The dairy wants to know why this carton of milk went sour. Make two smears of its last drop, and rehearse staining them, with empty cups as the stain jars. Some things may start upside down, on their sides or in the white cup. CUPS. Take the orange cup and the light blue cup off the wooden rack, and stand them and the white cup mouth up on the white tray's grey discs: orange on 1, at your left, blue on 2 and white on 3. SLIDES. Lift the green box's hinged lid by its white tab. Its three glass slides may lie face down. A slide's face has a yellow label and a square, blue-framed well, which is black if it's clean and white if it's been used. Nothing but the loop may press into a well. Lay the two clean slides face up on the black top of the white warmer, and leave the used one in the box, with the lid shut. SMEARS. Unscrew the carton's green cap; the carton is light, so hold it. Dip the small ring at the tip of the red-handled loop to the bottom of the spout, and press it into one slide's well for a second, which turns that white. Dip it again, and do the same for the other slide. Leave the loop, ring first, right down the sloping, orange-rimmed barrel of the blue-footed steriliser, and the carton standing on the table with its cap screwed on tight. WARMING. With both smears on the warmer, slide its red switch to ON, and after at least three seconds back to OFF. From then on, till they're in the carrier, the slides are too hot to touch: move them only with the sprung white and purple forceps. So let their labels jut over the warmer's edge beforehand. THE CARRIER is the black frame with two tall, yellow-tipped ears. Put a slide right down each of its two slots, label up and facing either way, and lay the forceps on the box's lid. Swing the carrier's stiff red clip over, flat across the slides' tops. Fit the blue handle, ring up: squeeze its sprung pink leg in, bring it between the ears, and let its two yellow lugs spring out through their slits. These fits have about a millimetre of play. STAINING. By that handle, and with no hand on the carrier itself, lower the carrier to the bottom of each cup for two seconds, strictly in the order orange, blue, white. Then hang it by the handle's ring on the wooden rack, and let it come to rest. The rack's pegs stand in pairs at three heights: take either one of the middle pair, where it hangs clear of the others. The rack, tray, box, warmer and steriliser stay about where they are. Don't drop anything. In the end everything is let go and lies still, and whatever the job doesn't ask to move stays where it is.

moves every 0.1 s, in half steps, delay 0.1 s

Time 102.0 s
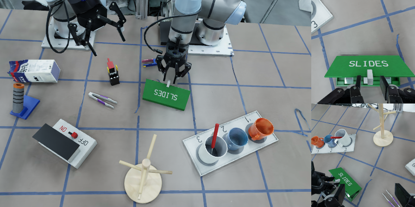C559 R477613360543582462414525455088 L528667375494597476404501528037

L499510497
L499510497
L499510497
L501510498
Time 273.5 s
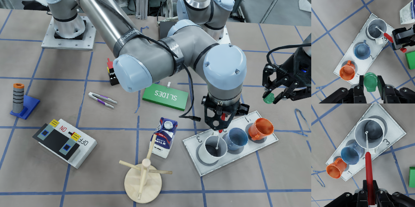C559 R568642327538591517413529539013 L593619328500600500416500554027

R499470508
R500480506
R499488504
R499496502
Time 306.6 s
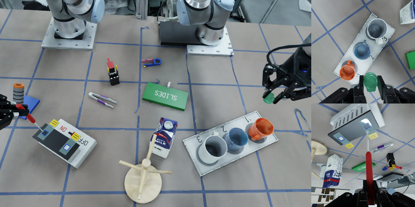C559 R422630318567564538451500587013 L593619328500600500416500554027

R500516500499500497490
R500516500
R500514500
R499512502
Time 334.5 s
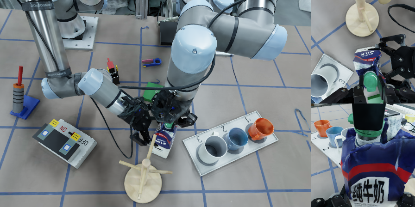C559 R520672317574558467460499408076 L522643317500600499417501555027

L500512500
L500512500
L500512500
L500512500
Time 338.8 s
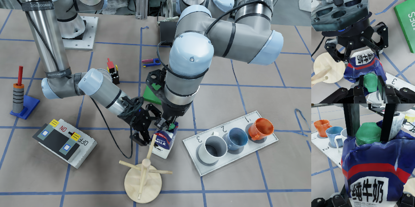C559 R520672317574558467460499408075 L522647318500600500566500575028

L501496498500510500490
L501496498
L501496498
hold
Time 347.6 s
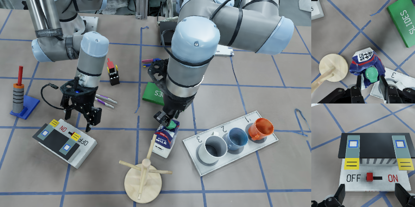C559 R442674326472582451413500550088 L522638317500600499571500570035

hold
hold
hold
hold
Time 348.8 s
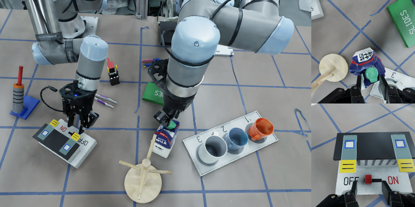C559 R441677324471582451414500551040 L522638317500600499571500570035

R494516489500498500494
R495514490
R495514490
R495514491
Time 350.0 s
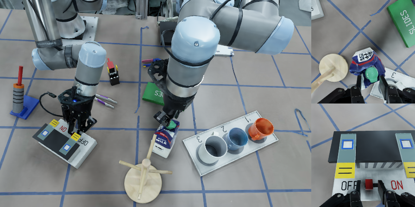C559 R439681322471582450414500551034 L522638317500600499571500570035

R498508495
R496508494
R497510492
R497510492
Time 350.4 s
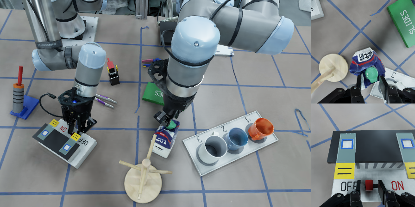C559 R439682321471582450414500551034 L522638317500600499571500570035

R498508493
R498506495
R499504497
R499504497
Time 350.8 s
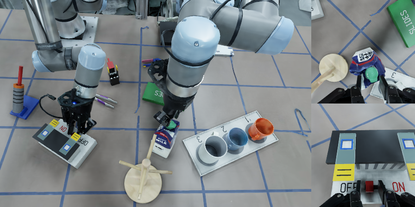C559 R439683321471582450414500551034 L522638317500600499571500570035

R499504497
hold
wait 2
R500500500500500500466
R500498500500500500466
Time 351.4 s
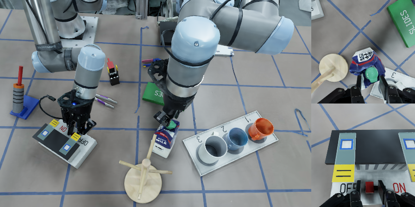C559 R439683320471582451414500551034 L522638317500600499571500570035

R500498500500502500466
hold
R500498500500502500478
R499498502500500500486
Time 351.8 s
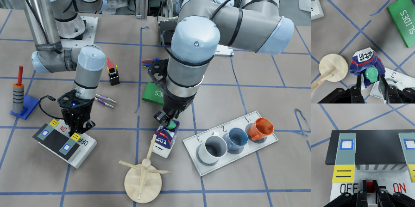C559 R439683320471582451414500551015 L522638317500600499571500570035

R499498502500500500486
R502498501500500500486
R497498503
R493500506
R489500506
R486500507
R486500507
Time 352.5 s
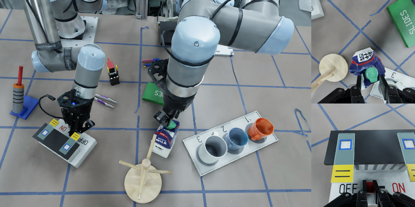C559 R438683321471582451414500551015 L522638317500600499571500570035

R486500507
R487500506
R490500505
R490500505
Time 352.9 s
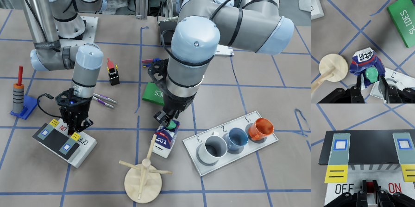C559 R437683322471582451414500551015 L522638317500600499571500570035

R492500503
R492500503
R492500503
R492500503
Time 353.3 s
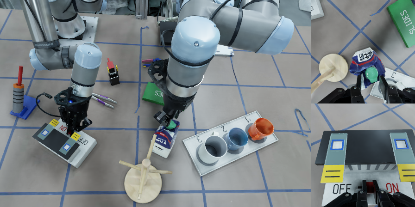C559 R436683322471582451414500551015 L522638317500600499571500570035

R492500503
R492500503
R492500503
R492500503
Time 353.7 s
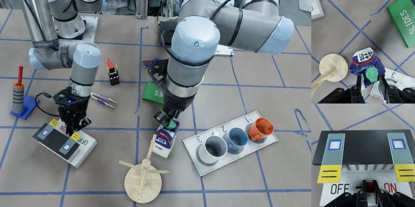C559 R435683323471582451414500551015 L522638317500600499571500570035

R492500503
R492500503
R492500503
R495500502
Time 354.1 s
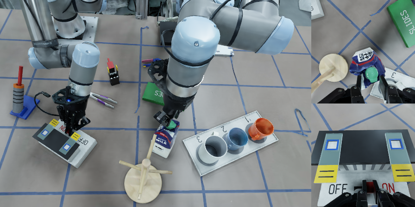C559 R434683323471582451414500551015 L522638317500600499571500570035

R496500500
hold
hold
hold
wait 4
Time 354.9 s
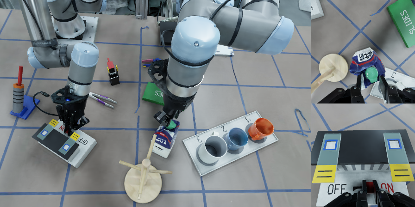C559 R433683323471582451414500551015 L522638317500600499571500570035

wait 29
R505500498
R509500495
R513500494
R514500493
R514500493
R514500493
R514500493
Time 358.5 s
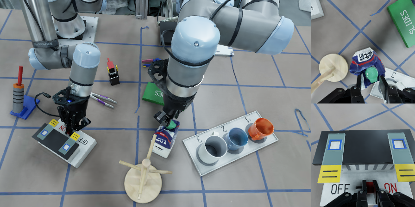C559 R435683323471582451414500551015 L522638317500600499571500570035

R511500494
R510500495
R509500495
R508500497
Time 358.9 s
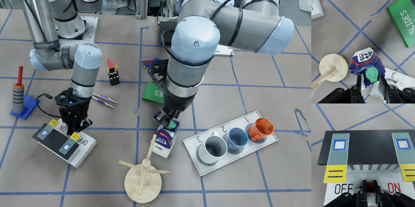C559 R436683322471582451414500551015 L522638317500600499571500570035

R508500497
R508500497
R508500497
R508500497
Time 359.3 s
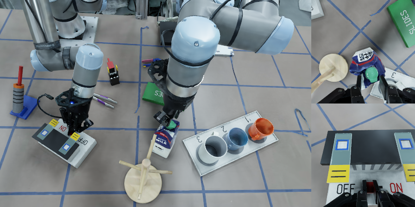C559 R437683321471582451414500551015 L522638317500600499571500570035

R509500495
R509500495
R509500495
R508500497
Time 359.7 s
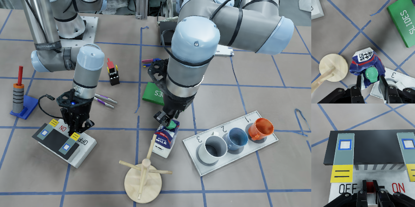C559 R438683321471582451414500551015 L522638317500600499571500570035

R506500496
R505500498
R503500499
hold
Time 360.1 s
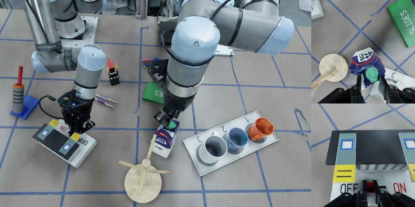C559 R439683320471582451414500551015 L522638317500600499571500570035

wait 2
R502500501500500500520
R500500500500500500520
R500500500500500500520
R500500500500500500520
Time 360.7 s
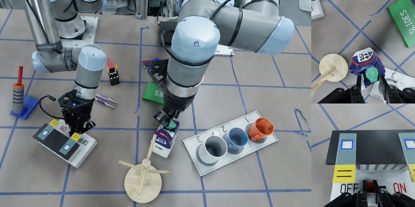C559 R439683320471582451414500551019 L522638317500600499571500570035

R504490506500500500515
R506480511
R510470517
R510468519
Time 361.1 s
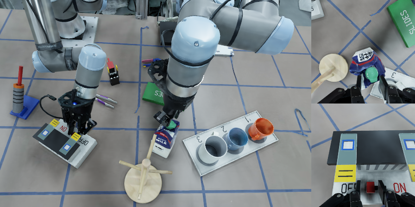C559 R440682320471582451414500551035 L522638317500600499571500570035

R510466523
R512464524
R513462527
R511470521
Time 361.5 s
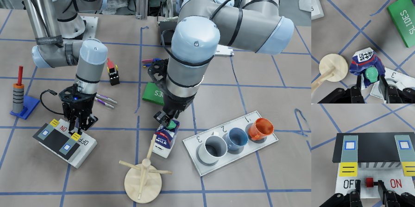C559 R441678323471582451414500551035 L522638317500600499571500570035

R507480516
R503488510
R500494504
R499498504
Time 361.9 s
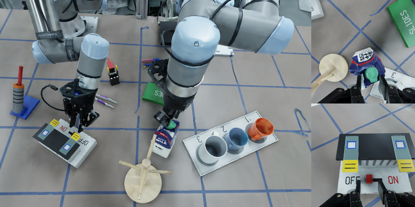C559 R442675325471582451414500551035 L522638317500600499571500570035

hold
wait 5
R511468511
R526410538
R533382554
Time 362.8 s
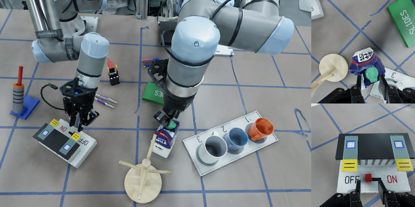C559 R442674326471582451414500551035 L522638317500600499571500570035

R530394549
R520424536
R511458521
R506480511
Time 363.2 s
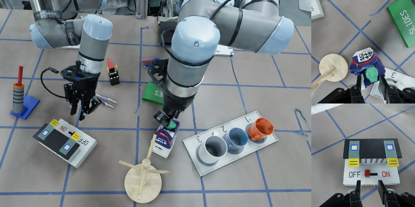C559 R445662331471582451414500551035 L522638317500600499571500570035

R504490506
R503496503
hold
hold
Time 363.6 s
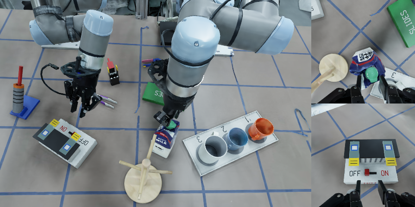C559 R446660332471582451414500551035 L522638317500600499571500570035

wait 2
R499502497
R495502496504496501500
R491500496505492504500
R485500494510486506500
R478498491513482510500
R471494491518476514500
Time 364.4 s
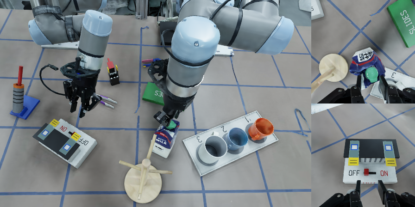C559 R445660332471583452413498549035 L522638317500600499571500570035

R465492490522470515500
R459490490526464517500
R454488491529460518500
R448488490531456519500
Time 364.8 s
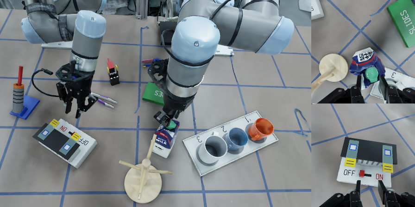C559 R441660331471585457407487535035 L522638317500600499571500570035

R444486491534450518500
R441484492536446518500
R438482495536442517500
R434480498539440515500
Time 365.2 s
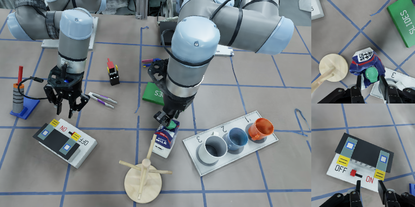C559 R435659330473589463404477516035 L522638317500600499571500570035

R434476500537438515500
R430474503538434513500
R431472505537432510500
R430470509538430508500
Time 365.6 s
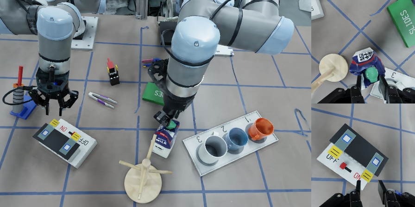C559 R427656330476592471405471487035 L522638317500600499571500570035

R431470511536430506500
R432468514535430503500
R435466517532430502500
R437464518530432499500
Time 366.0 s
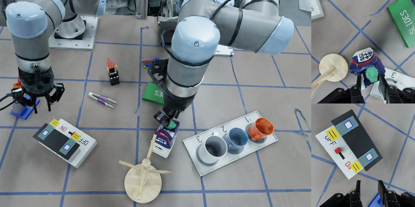C559 R419653331480596479415473456035 L522638317500600499571500570035

R441464520527432498500
R443462520526434495500
R446462522522436494500
R450462523520440493500
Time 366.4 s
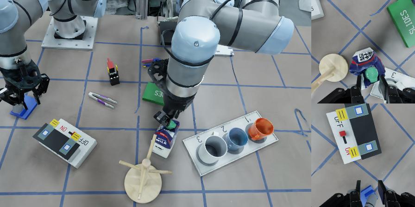C559 R411649334487598487433481428035 L522638317500600499571500570035

R454464523516444491500
R459466522514448491500
R464468520512452492500
R469470520510458491500
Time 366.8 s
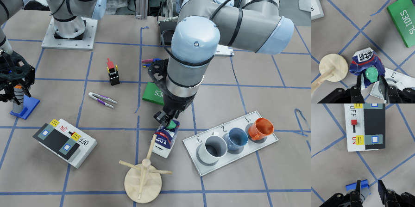C559 R406645337492599491449488415035 L522638317500600499571500570035

R474472518507462492500
R477476515507468494500
R482480512504476495500
R486484507503482497500
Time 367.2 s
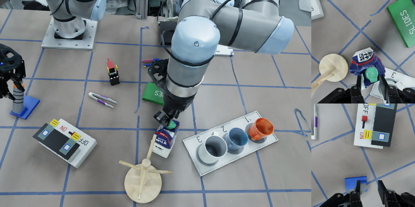C559 R403642339496600494463493407035 L522638317500600499571500570035

R491490505501488498500
R495492502501494498500
R497494501
R498496499
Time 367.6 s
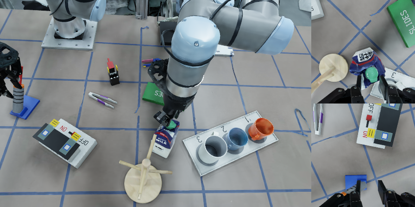C559 R401641340498600495469495405035 L522638317500600499571500570035

R498496499
hold
hold
hold
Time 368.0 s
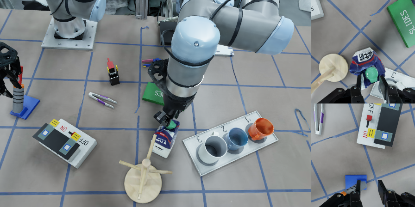C559 R401641340498600495469495405035 L522638317500600499571500570035

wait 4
L499500502500506500500
L499498504501514498500
L500498506501526496500
L500498511501536492500
L500496511502548490500
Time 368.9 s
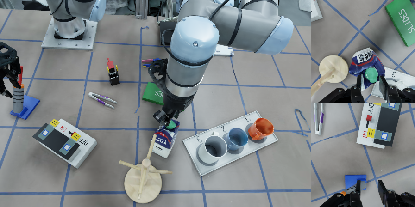C559 R401641340498600495469495405035 L522638318501600500575499566035

L499494513501558487500
L500492515503566488500
L500492517503574486500
L501490520504580484500
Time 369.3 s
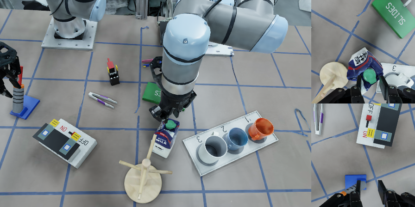C559 R401641340498600495469494405035 L522638320506600500589495544035

L501488520507586483500
L500488522507592481500
L502488522510594480500
L502486522513598479500
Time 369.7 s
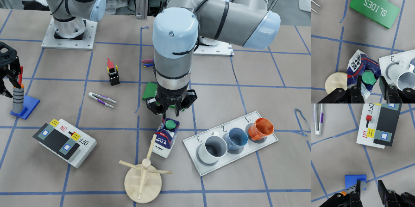C559 R401641340498600495469494405035 L522637322513599498599487510035

L502486522514598480500
L502484522515598478500
L500484522517598479500
L501482520517596479500
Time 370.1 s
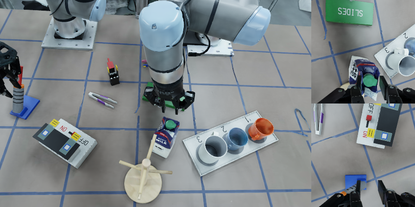C559 R401641340498600495469495405035 L523635325521598497593479469035

L501482520519592479500
L501482520519588479500
L502484518519582479500
L500484517518576481500
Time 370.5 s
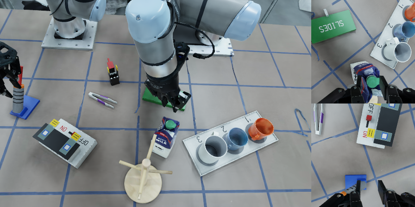C559 R401641340498600495469495405035 L523633327528596495572476435035

L500486515517570483500
L501486513517560485500
L500488511516552487500
L501490509513540490500
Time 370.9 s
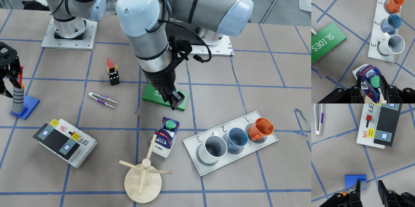C559 R401641340498600495469495405035 L523632328532594494552477418035

L500492506510530491500
L501492503504518495500
L500494500501510496500
L500496500
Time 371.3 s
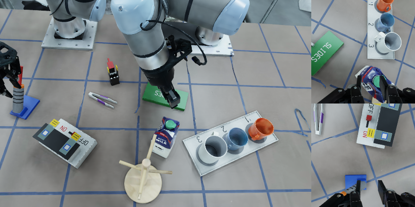C559 R401641340498600495469495405035 L523631329535593493539479410035

hold
hold
L480512503503506499500
L425548516507522494500
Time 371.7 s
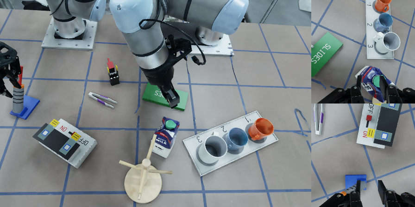C559 R401641340498600495469495405035 L523631329536593493537479410035

L346602540515546489500
L263662576522572483500
L293644571519562484500
L344610559513548488500
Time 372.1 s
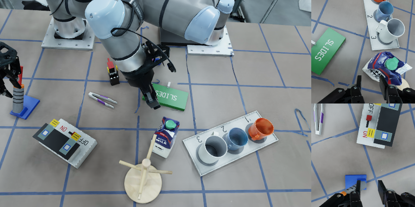C559 R401641340498600495469495405035 L503643335539592491517483403035

L317638589515558484500
L281674631519572479500
L309652618516562482500
L357618594512546485500
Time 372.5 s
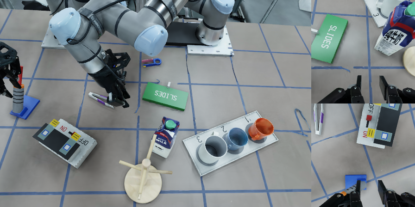C559 R401641340498600495469495405035 L481660346542590487491490401035

L353630616513552484500
L353636631514554482500
L381614612512544485500
L400600600510538487500
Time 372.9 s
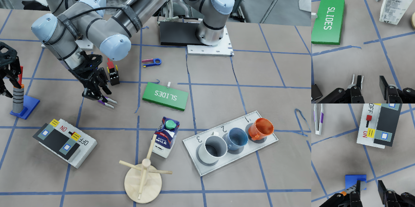C559 R401641340498600495469495405035 L463675360545588482469496405035

L437566567506524491500
L462542541504514495500
L480524522501508496500
L489514511
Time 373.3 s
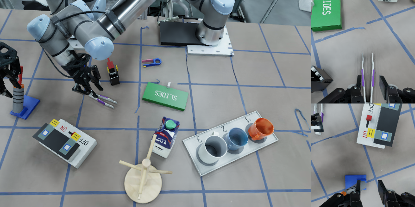C559 R401641340498600495469495405035 L456682367546587480460499408035

L496508505
L497506501
L500504500
hold
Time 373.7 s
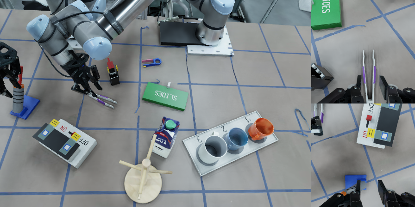C559 R401641340498600495469495405035 L455683368546586479459500409035

hold
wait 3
L505508498501498503509
L509514495501498503509
L511520494499498502509
